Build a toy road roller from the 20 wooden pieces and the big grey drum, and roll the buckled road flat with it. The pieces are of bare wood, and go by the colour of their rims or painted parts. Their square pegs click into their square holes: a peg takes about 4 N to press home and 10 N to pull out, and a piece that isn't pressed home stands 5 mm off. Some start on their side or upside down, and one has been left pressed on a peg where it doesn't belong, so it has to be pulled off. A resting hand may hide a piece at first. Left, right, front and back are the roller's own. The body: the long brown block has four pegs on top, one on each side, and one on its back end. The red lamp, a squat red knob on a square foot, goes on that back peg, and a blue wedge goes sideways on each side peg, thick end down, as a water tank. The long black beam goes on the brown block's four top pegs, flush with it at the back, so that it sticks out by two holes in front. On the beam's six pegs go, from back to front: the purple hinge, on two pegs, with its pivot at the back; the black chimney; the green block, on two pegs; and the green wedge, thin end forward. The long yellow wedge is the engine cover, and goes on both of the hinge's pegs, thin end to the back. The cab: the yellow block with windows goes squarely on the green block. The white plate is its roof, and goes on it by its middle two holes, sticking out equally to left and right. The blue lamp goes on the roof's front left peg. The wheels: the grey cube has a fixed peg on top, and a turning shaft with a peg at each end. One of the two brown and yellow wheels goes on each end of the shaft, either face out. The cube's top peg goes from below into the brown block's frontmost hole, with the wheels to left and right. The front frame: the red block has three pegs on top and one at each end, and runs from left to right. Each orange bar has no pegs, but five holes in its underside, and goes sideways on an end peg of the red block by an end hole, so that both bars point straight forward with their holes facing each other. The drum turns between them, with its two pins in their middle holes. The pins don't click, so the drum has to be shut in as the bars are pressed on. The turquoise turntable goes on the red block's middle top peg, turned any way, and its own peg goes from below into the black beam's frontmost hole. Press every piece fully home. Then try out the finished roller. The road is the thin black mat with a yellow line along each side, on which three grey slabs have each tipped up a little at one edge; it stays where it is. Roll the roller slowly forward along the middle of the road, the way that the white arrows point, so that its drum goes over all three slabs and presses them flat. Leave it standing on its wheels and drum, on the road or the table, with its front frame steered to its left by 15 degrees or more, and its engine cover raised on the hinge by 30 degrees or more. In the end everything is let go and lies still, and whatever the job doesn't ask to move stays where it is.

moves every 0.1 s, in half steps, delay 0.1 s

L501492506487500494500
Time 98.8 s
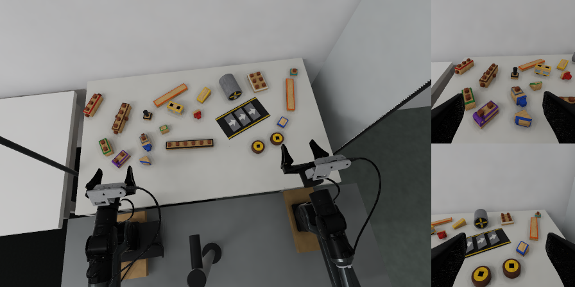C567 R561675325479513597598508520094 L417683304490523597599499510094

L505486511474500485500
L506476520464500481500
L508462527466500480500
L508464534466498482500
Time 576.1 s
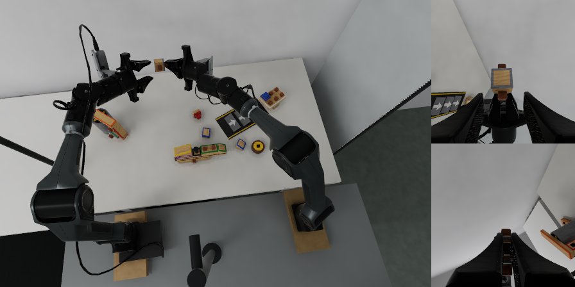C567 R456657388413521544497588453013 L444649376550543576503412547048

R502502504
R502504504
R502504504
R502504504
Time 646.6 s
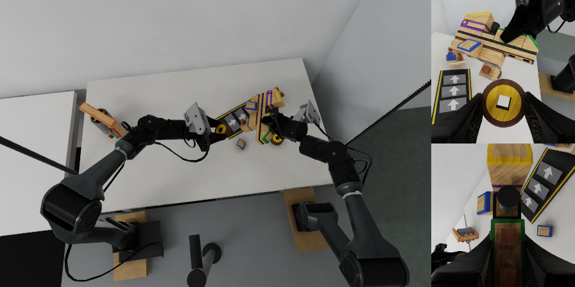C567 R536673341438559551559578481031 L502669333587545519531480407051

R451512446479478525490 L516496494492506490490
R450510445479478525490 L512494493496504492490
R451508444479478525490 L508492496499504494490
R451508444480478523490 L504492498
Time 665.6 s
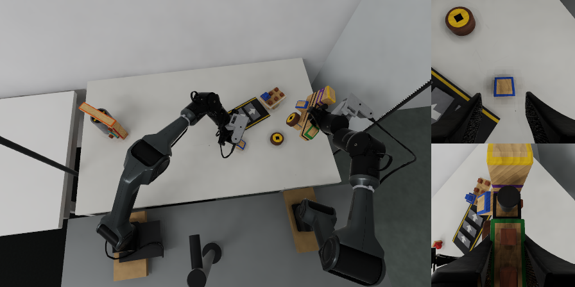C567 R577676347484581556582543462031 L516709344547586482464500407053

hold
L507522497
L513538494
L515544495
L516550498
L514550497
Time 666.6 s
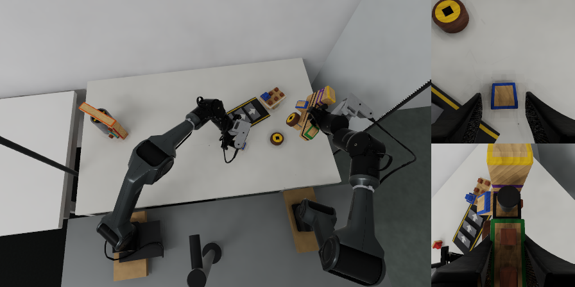C567 R577676347484581556582543462031 L519718342546587483463501407053

L508528498
L508530498
L507526497
L506522499
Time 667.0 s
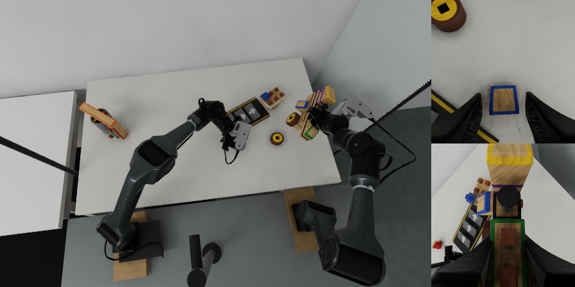C567 R577676347484581556582543462031 L520719342546587482462501407053

L504520498
L503518499
L503516499
L501516498
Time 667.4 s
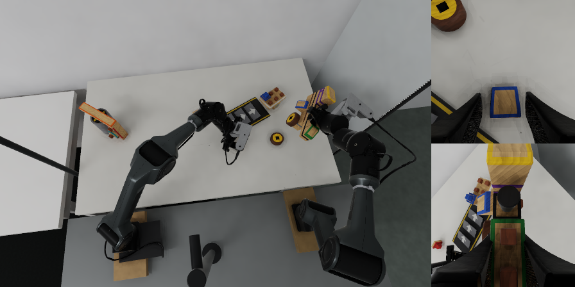C567 R577676347484581556582543462031 L521720342547587483463501407053

L503514499
L503514499497496501460
L501512498499498502460
L501508498500498500463
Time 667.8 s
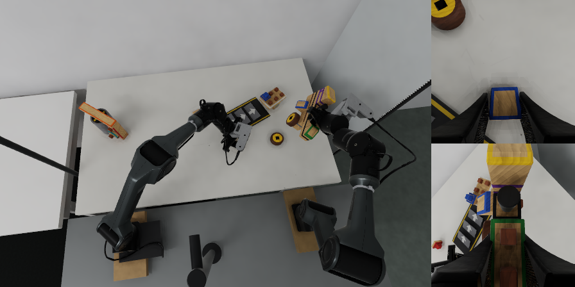C567 R577676347484581556582543462031 L521721342547587482463501407034

L501506498500498500471
L499506497499498502471
L499506497499500502471
L499504497
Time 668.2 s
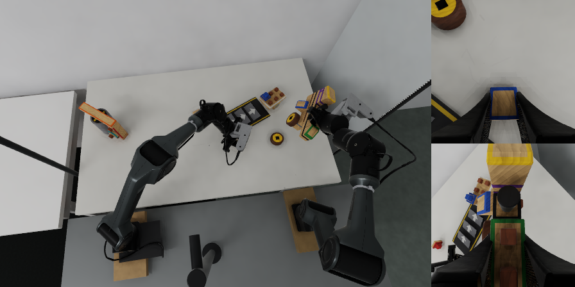C567 R577676347484581556582543462031 L521722342547587483464501407030

L499504497
L499504497
L498504499
L499504497
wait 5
R488498504500506514490 L494472501502500501490
R478496507500512526490 L491444503505498503490
R477496506500512526490 L491440503506498502490
R470496509500514533490 L471436522519492503490
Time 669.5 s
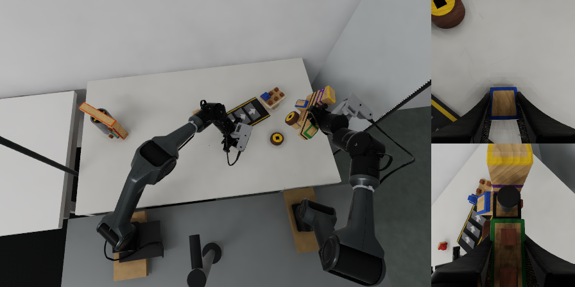C567 R576675347481580557578548459031 L520721341545588483464500407030

R466498511498516539490 L452436543534486503490
R463496512496518546490 L439444556546484504490
R461498512495520547490 L439448567553484504490
R462500511492520548490 L442454574554486502490
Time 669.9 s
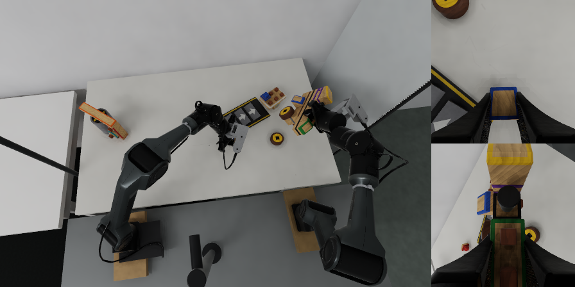C567 R571673349472575559563561452031 L514716343541591496468511406030

R462500511492518548490 L446454582557488501490
R463498509491518549490 L454450587557492501490
R460496510490518548490 L460446593559494501490
R461494508490516548490 L467440593560496499490
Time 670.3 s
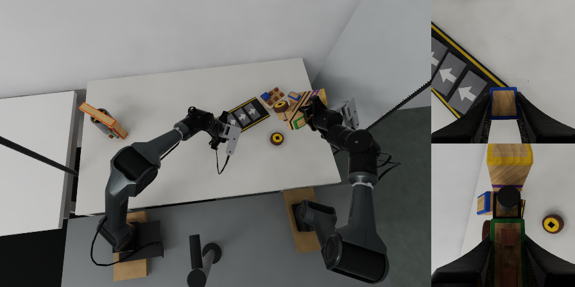C567 R567672351462570561541572444031 L506714350537591519469532410030

R461494508490516548490 L473434595562498497490
R462494506490514548490 L483424592563500496490
R461494505489514550490 L492418588564504494490
R461494505487514549490 L500408584566508491490
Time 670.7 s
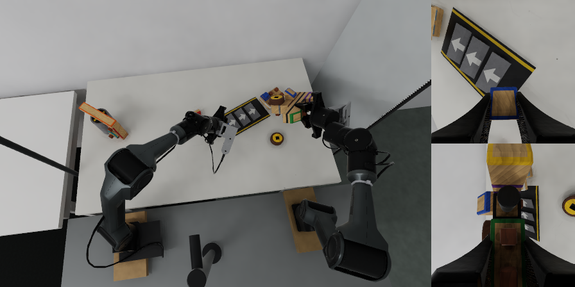C567 R562669353453561563514576437031 L503710359536583542467554423031

R459492504487512549490 L508402579567512489490
R460490502487512549490 L514396569565514488490
R458490501486510551490 L521390562565516485490
R460490500486508551490 L529384550563520484490
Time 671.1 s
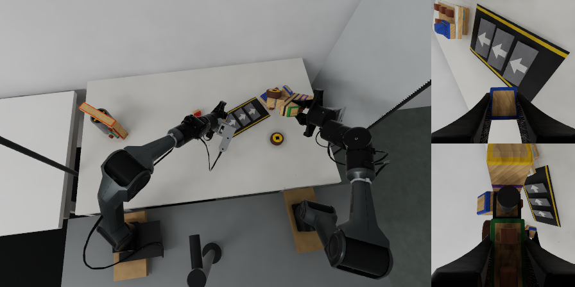C567 R558668355447554565492573433031 L504705365540572557463569438031

R458488499486508551490 L535378542563522481490
R458488499484506549490 L538376530563526481490
R456486497483506551490 L542376520561528480490
R457484496483504551490 L545376508558530478490
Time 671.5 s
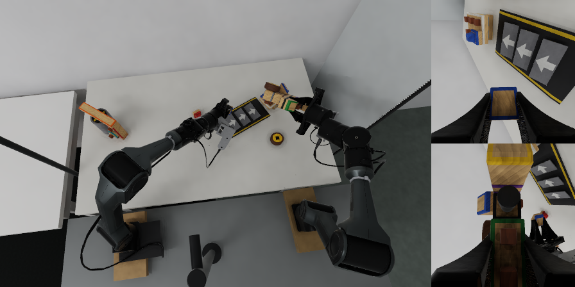C567 R555666356442546567469564430031 L507698368549557566460582459031

R456482495485504552490 L548378500554532476490
R454482494485502552490 L546380492550532475490
R454480494484502554490 L546384485545532475490
R455478492484500554490 L544388481543530475490
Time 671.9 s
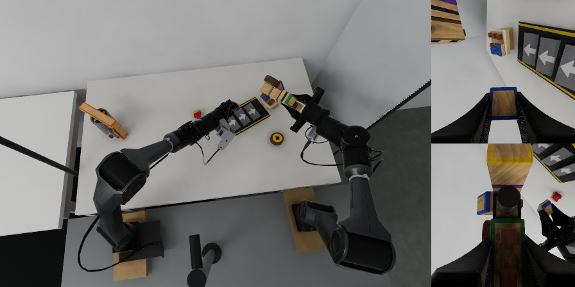C567 R552663358438537570449549429031 L513691366561543566460589480031

R453478491484500554490 L541390477540530476490
R453476491484498554490 L540392472538532475490
R452474490483496556490 L542394465536532474490
R458478487490492541490 L540398464534532474490
